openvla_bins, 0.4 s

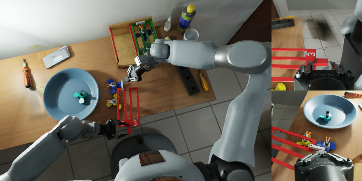R -62 -43 1040, -59 42 69, -39 -90 21, 0. L -41 194 985, 76 12 64, 6 96 -26, 44. Camera 1109, 0 -23 -97

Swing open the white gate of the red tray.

133 124 107 128 128 128 0 128 128 128 128 128 128 0
